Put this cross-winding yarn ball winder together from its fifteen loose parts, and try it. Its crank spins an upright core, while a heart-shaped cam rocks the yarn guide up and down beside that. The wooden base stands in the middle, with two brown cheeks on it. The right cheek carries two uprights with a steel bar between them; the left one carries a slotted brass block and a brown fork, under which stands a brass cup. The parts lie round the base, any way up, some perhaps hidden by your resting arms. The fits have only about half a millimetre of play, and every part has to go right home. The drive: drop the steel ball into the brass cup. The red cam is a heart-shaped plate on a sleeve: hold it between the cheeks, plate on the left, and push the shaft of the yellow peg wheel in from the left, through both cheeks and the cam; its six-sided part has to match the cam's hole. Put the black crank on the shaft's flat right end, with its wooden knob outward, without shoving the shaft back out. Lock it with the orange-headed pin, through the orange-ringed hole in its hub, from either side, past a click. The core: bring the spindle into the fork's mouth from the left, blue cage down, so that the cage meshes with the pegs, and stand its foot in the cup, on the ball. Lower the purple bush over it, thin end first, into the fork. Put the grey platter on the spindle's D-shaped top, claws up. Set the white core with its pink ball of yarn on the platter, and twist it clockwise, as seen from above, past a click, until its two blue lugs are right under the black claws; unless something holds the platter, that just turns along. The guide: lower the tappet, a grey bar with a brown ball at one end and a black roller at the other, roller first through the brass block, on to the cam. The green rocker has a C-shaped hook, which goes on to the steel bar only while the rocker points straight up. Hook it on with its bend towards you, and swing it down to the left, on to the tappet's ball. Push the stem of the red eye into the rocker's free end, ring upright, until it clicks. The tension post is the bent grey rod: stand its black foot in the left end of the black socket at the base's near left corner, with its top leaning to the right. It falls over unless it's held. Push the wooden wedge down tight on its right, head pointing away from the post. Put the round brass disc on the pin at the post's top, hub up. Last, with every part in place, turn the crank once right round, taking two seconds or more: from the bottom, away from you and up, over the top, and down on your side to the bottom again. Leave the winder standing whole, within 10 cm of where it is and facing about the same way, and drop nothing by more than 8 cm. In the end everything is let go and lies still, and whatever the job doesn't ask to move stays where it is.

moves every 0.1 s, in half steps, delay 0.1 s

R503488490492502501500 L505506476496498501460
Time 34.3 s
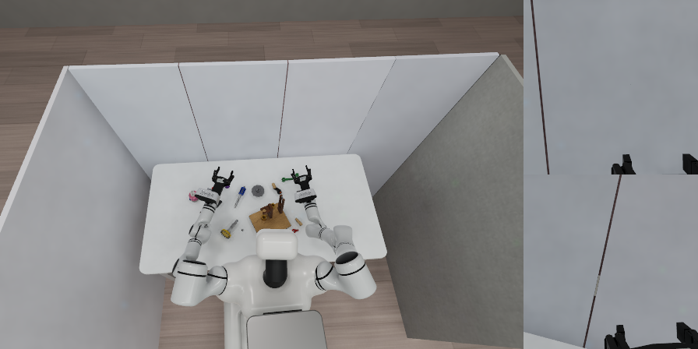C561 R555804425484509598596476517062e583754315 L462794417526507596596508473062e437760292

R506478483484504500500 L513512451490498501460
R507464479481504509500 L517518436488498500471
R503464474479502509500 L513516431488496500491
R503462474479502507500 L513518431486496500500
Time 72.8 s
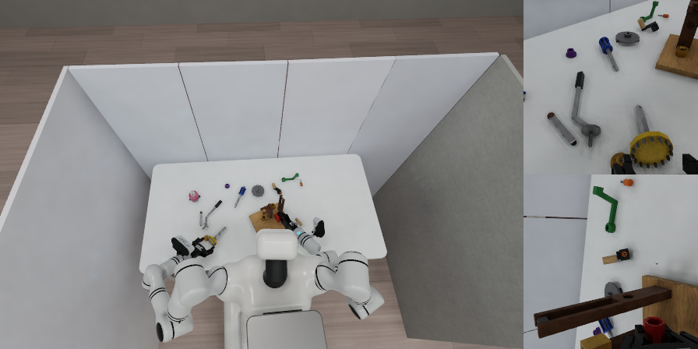C561 R528820368451549572520587455020e592758265 L443828335545569557578500438062e433753248

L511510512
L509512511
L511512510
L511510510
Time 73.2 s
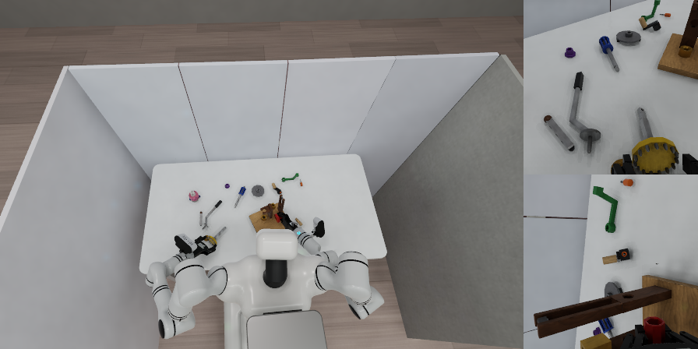C561 R528820368451549572520587455020e592758265 L445830338545569557578500438062e434754250

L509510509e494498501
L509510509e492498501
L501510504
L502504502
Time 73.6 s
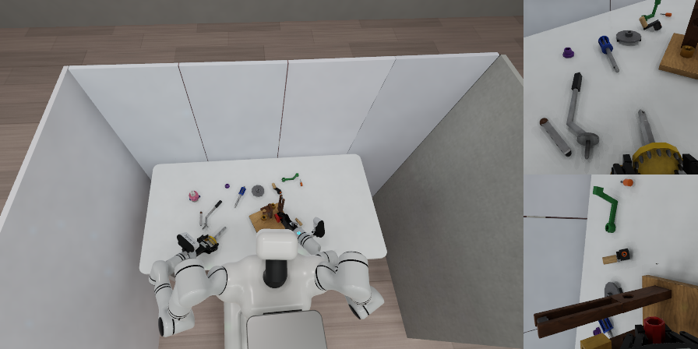C561 R528820368451549572520587455020e592758265 L447832339545569557578500438062e434754251

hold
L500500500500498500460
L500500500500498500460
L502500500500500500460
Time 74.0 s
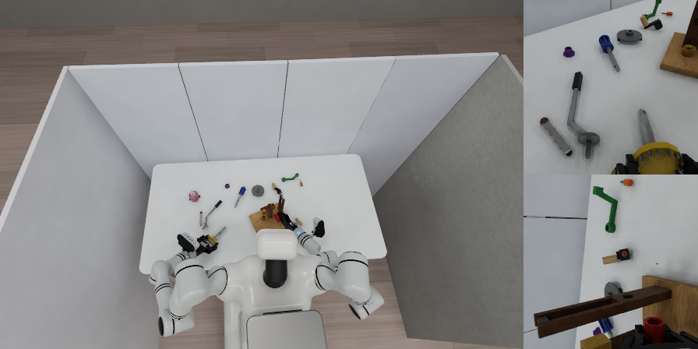C561 R528820368451549572520587455020e592758265 L447832340544569557579500438055e434755251

L502500500500500500460
L500500500500500500460
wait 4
L500490500
L500480500
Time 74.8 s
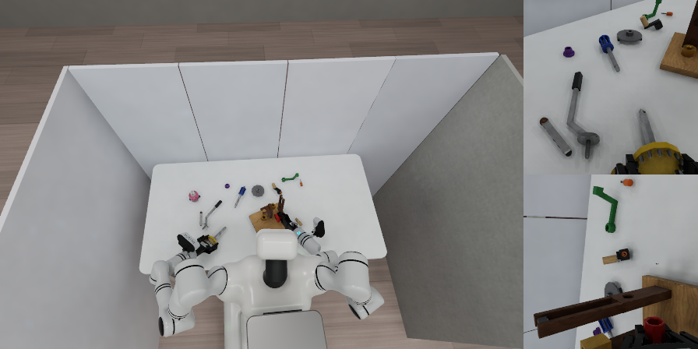C561 R528820368451549572520587455020e592758265 L447832340544569557579500438055e434754251

L500464500
L500454498
L525456511502508498490
L548462521504516497490
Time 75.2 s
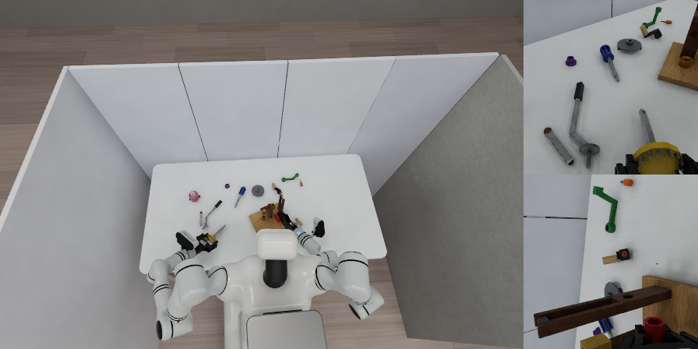C561 R528820368451549572520587455020e592758265 L448825340545569557579499438055e433753249

L542474520506514497490
L543488522507514495490
L559496526505518493490
L570494532505520491490
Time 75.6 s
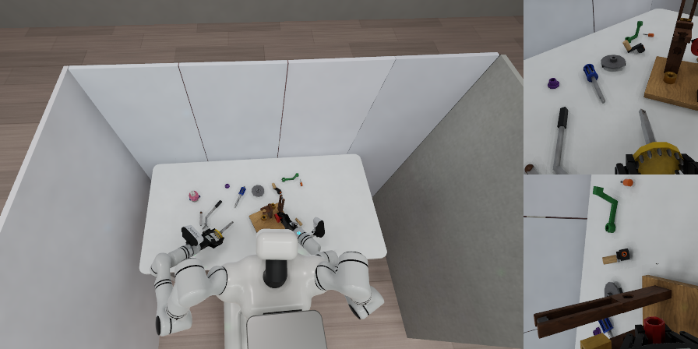C561 R528820368451549572520587455020e592758265 L457821344553565554572500430055e431754252

L545496522505512495490
L545496522505512495490
L559498528507516493490e489508539
L570494534507520491490e487510549
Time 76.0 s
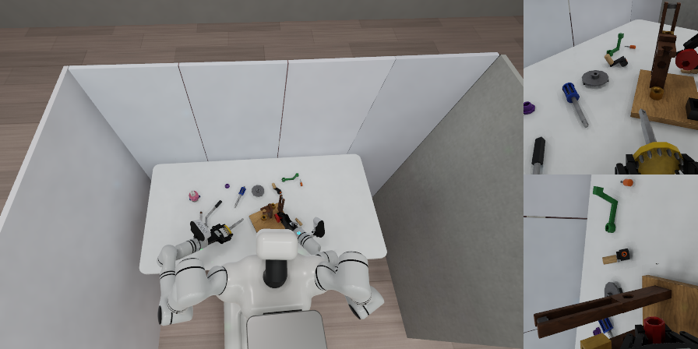C561 R528820368451549572520587455020e592758265 L468820349562560551564499423055e431757259

L542500520503512496490
L543498522505512495490
L553498525505514493490
L553494525505514493490
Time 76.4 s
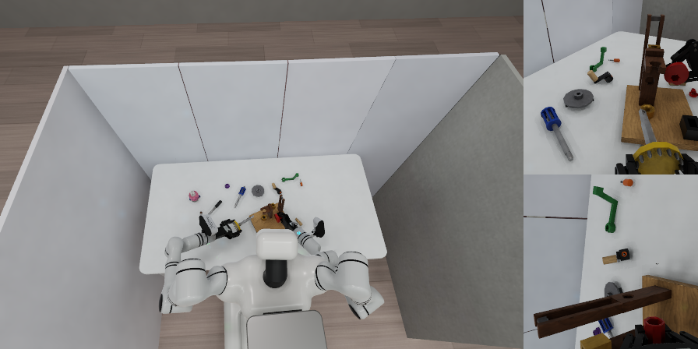C561 R528820368451549572520587455020e592758265 L479820354569556546556500417055e430758267

L544496518505512495490
L531498512503508496490
L525498509500508498490e489496525
L523498509502508498490e487496522
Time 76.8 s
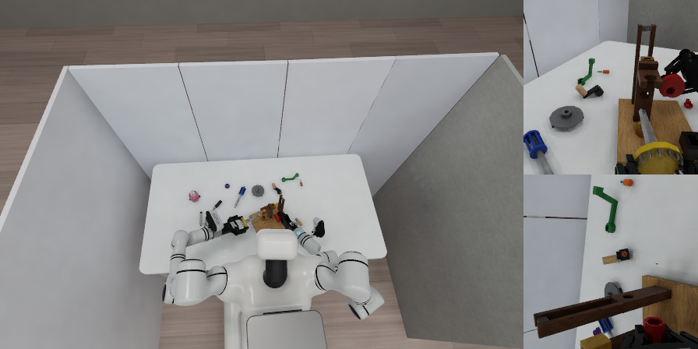C561 R528820368451549572520587455020e592758265 L487819358574552542549500413055e431760274

L515500510502506498490
L511500508
L513498506502504498490
L515498506
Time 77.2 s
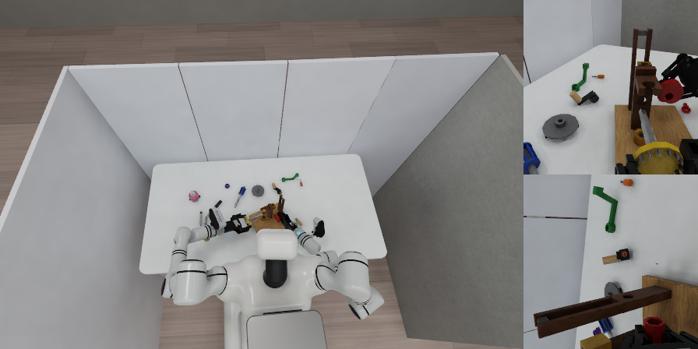C561 R528820368451549572520587455020e592758265 L490819360576551540546501411055e430759278

L515498506500504498490
L513498506e494496517
L508498503
hold
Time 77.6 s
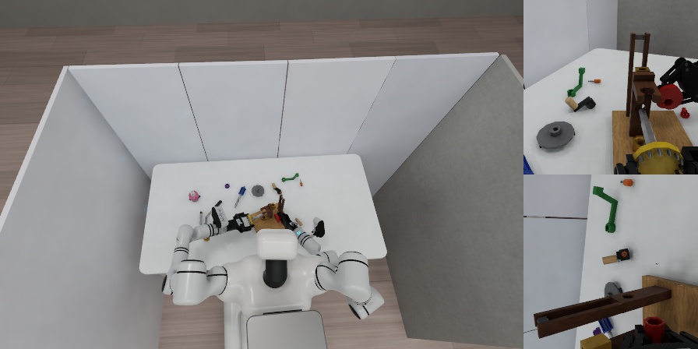C561 R528820368451549572520587455020e592757265 L493819360578550538544500410055e430759280

L498500502
L498500502
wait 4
R500500500508500503490
R500500500513500508490
R501504496521498509490
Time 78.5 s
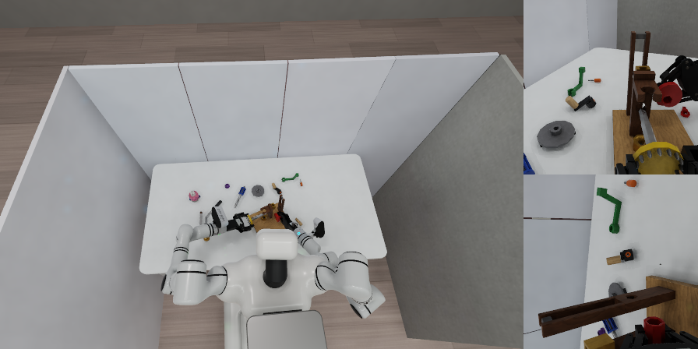C561 R528819369450545574517589458020e594757267 L492819361578550538544501410055e429759281

R498502498527498510490
R499504496523498509490
R499504496519498507490
R498502498512498504490
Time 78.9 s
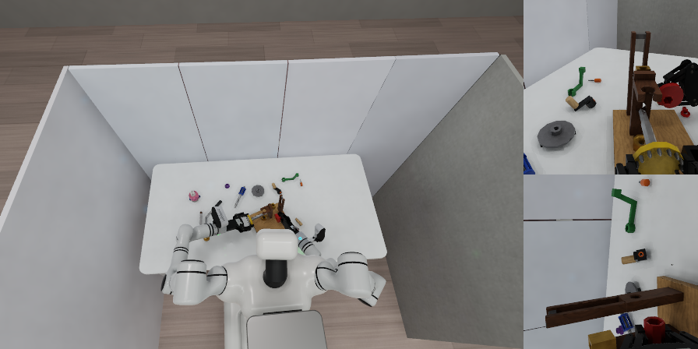C561 R528819369447528580510596473020e599757275 L492819361578550538544501410055e429759281

R498504498
hold
R496498499
R496498499
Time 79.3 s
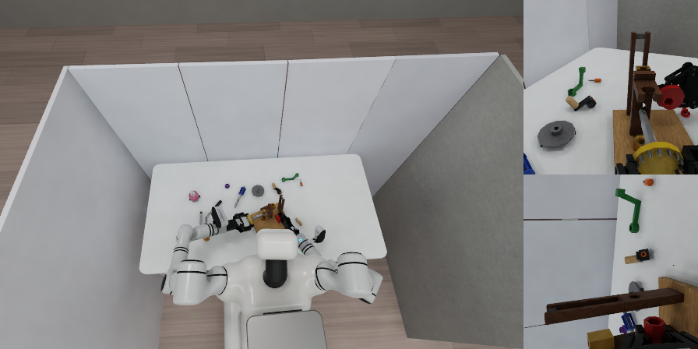C561 R528819368447525581509597476020e598758277 L492819361578550538544501410055e429759281

R496498499
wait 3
R497498506498498500490 L506500503
R494498511496498499490 L509500505500502498490
R496498518 L513500506
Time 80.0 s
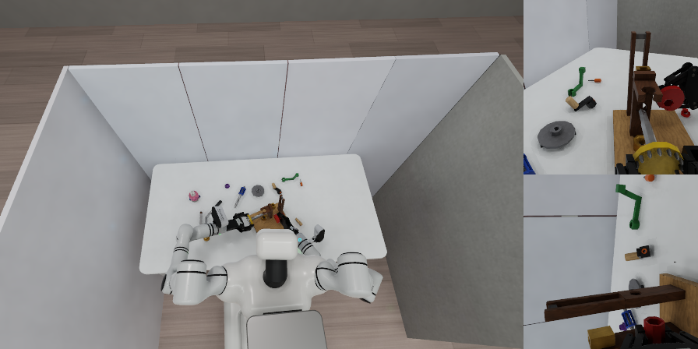C561 R527819369446526580509596475020e598758278 L493819361578550538543501410055e429759281

R495500522 L513500506
R493502525 L513500506
R493504525 L514500504
R492502527 L510500501
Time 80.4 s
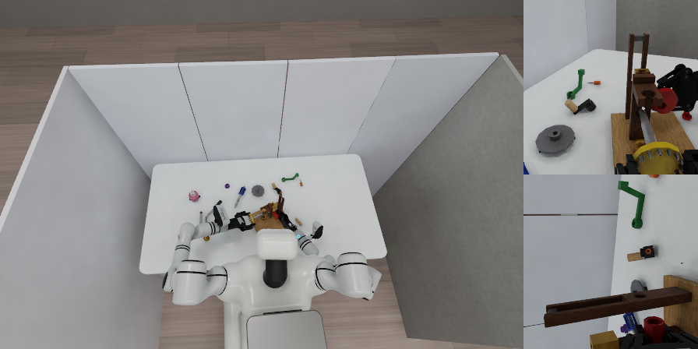C561 R525819372446526580510596475020e597758280 L494819362578550538543501410055e430759283

R493502523 L508500499
R493500519 L511498493e490496501
R494498513 L511498491e488494500
R492498513 L510498489
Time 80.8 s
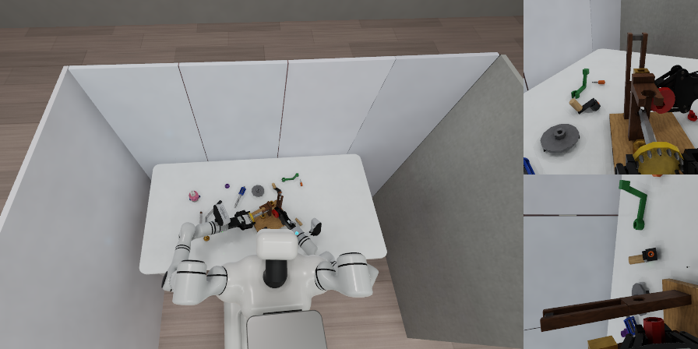C561 R524820376446526580510596475020e595759283 L494819364577550540545501411055e429759283

R490498515 L512498489
R490498517 L512498489
R490496517 L512500489
R490496511 L512500489
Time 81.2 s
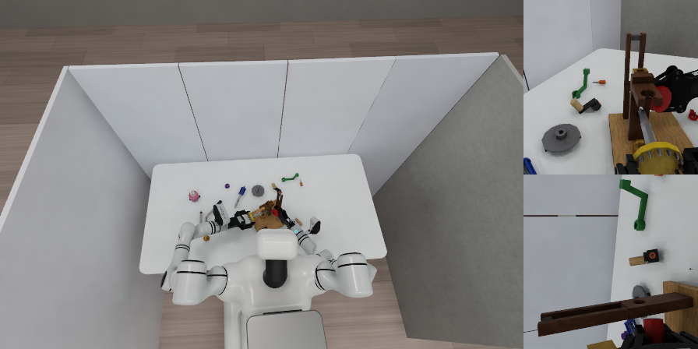C561 R523820378446527580510596475020e594760284 L494819364577550540545501411055e429759283

R493496507 L514500488
R493494505 L514498488
R494494503 L514498488
R494494503 L514498488
R494494503 L514498488
R494494503 L514498488
R494494503 L514498488
R494494503 L514498488
R494494503 L514498488
R494494503 L514498488
R494494503 L514498488
R494494503 L514498488
R491494507500498502490 L513498490498502498490
R488494511500494502490 L513498490498500498490
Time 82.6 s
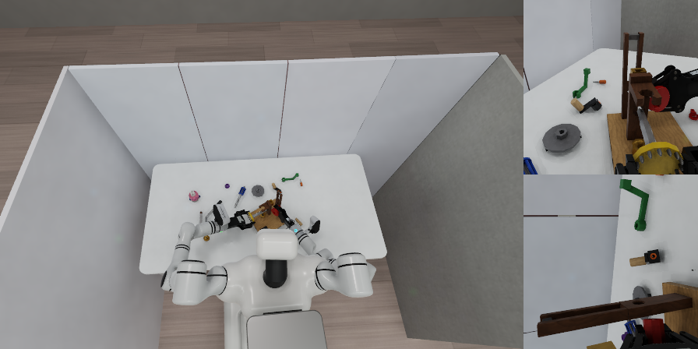C561 R523821379446527580510596474020e594760285 L494819364577550540545501411055e429759283

R488494515502492500490 L513498492498498498490
R488494513502492498490 L513498492
R488494513502494500490 L515498492500500498490
R486494512502494500490 L515498492498498498490
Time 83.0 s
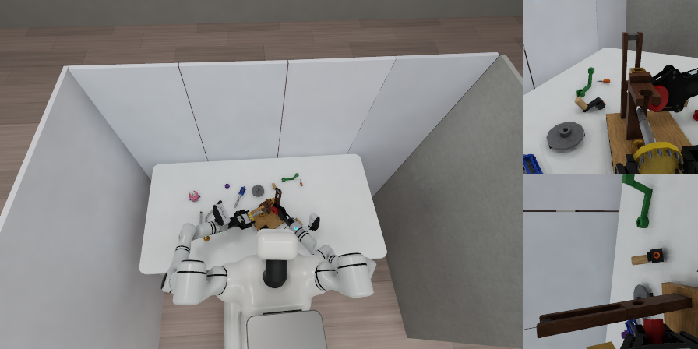C561 R522821381443527578511596474020e595759289 L493819365576550542548502412055e429759282

R486494512502492500490 L515498490
R487494510502492500490 L515498492500500498490
R487492510502492500490 L515498492500498498490
R487492510502492500490 L517498492e489496492
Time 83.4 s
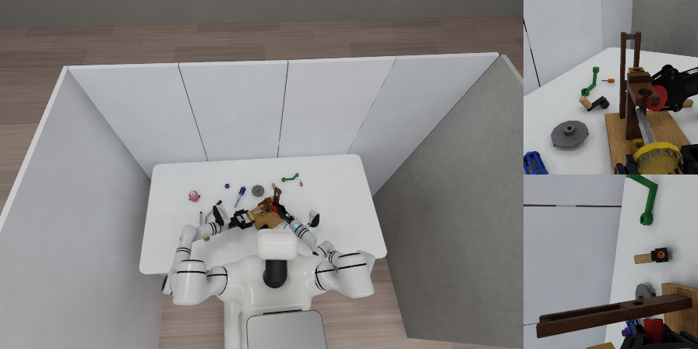C561 R521821383440527575512596475020e595758293 L493819366574550545551502414055e430759280

R487492506 L517496492499498496490e486494496
R490494503 L515496492
R490494501 L519496496
R490494501 L524496501
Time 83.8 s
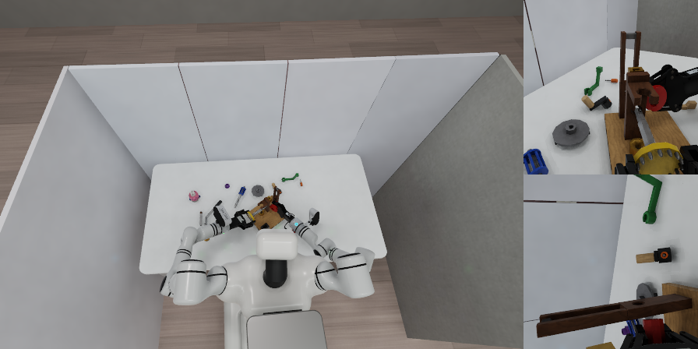C561 R521821384439527574513596476020e596757296 L494819366573550547553501415055e429759279

R490494501 L532494504
R490494501 L532496504
R490494501 L530498504
R490494501 L529498506
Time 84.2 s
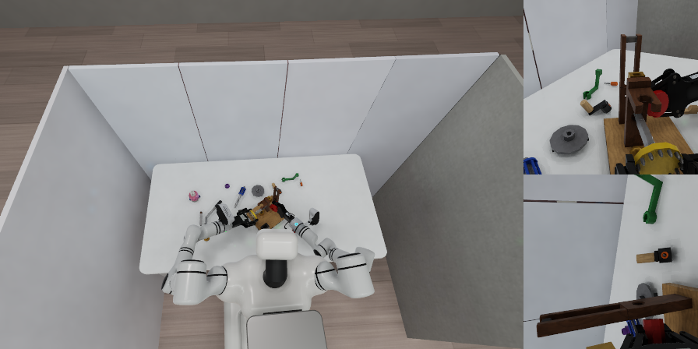C561 R521821384439527574513596476020e596757296 L498819368573550547553501415055e430759281

R490494501 L530498504
R490494501 L528498504
R490494501 L526498501e492496513
R490494501 L528498502e490494513
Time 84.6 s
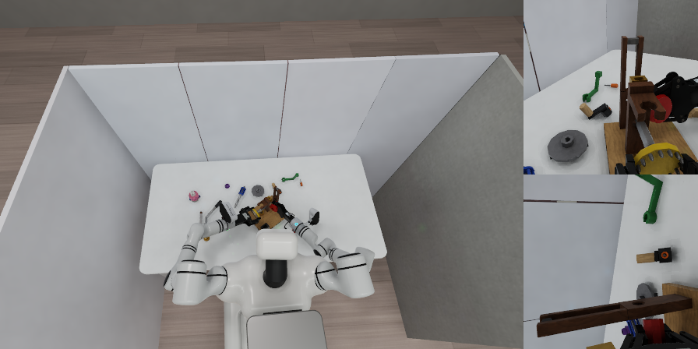C561 R521821384439527574513596476020e596757296 L500819370573550547553501415055e431760283

R490494501 L524496501
R490494501 L522498499
R490494501 L524498499
R490494501 L524498499
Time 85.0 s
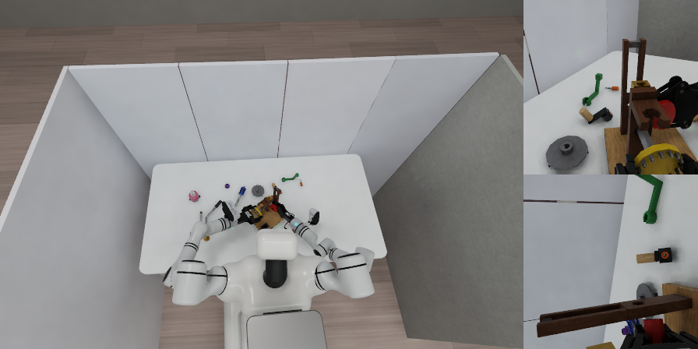C561 R521821384439527574513596476020e596757296 L503819372573550547553501415055e431759286

R490494499 L527498498
R490494499 L527500498
R490494501e503496510 L523500495
R490494501e503496510 L517498490e491496505
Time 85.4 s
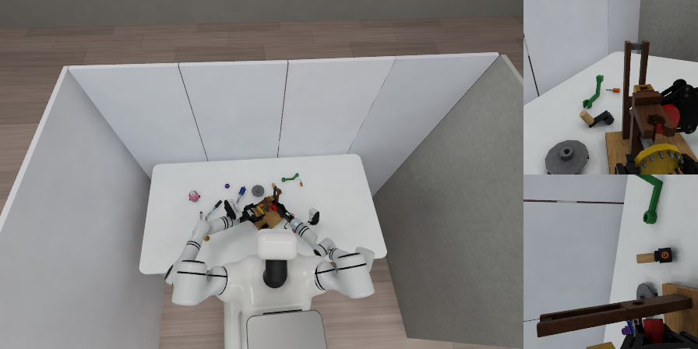C561 R521821384439527574513596476020e596757296 L505819374573550547554502416055e431759287

R490494499 L516498488e490496503
R490494499 L514498488
R490492499 L514498488
R490494499 L514498488
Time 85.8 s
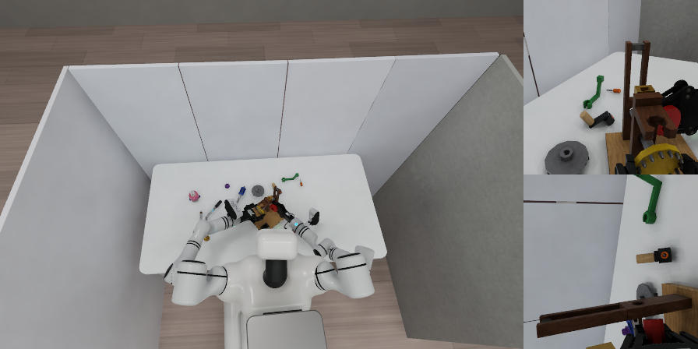C561 R521821384439527574513596476020e596757297 L505819374573550547554501416055e431759288

R490494499 L514498488
R490494501 L514498488
R490494499 L514498488
R490494499 L514498488
R490494499 L514498488
R490494499 L514498488
R490494499 L514498488
R499496494 L506498489498506500490
R510498487500500500490 L495498489498508502490
R514498488500504498490 L487498490496510503490
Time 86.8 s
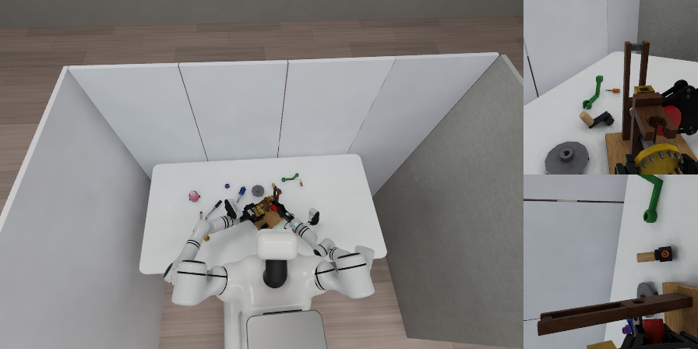C561 R521820384438526574513596476020e596757297 L505819374573550546552502415055e430759289

R515502492501508496490 L482500496496508503490
R512500498500510498490 L479500493
R508500499500510500490 L475502489
R508500499500510498490 L470502484
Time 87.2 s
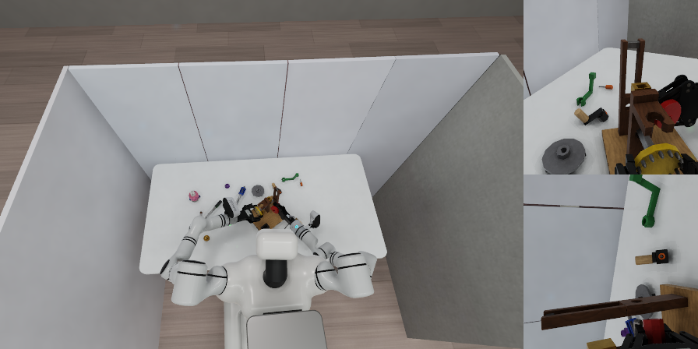C561 R523820382442527577514596477020e596758292 L502818372575552541548501412055e427757290

R506500497500510498490 L466502479
R506498497500512500490 L462502479
R508500499502510498490 L464502481
R506500501500508500490 L473502488
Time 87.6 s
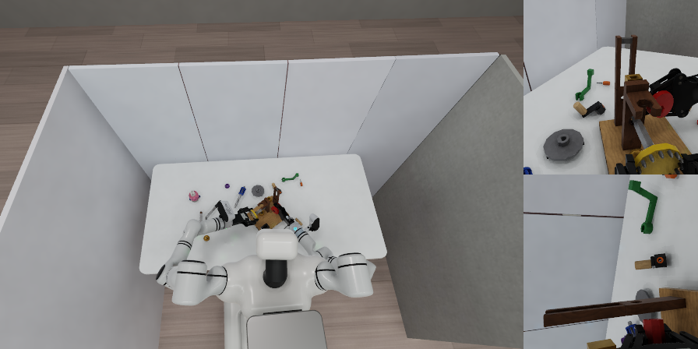C561 R523820381448527581514596477020e593760286 L496818367575552541547501412055e425756286

R508500501500506498490 L477502493
R506500499500506498490 L479502493
R506500499 L479502493
R506502499500506500490 L478502495
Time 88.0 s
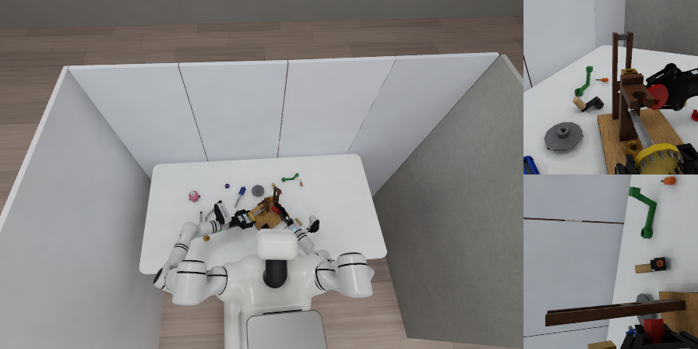C561 R524819381451527583514596477020e591761283 L494819364575552540547500412055e423756283

R506502501 L482502502
R506500499500506500490 L487502504
R510500499501508496490 L489502505
R508500497500510498490 L489502507
